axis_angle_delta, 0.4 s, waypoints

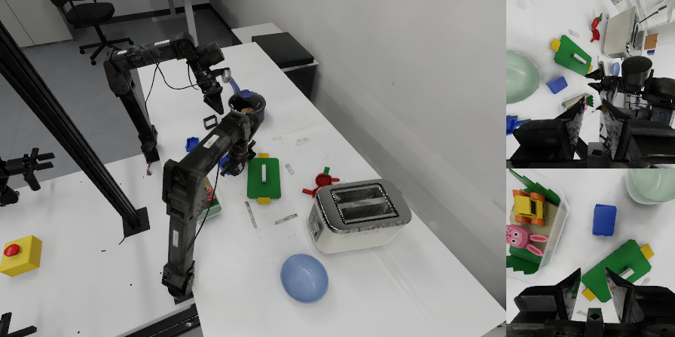R 295 -27 98, 1 17 -99, 87 48 9, 41. L 288 119 250, 15 -73 -67, 1 -68 74, 31. Camera 123 -568 798, 24 58 -78, 92 -39 0

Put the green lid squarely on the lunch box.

right position: 5.9 -0.9 -0.9; rotation: 0.15 0.12 -0.98 27.9; gripper: 4.2
left position: 0.0 0.0 0.0; gripper: 3.0
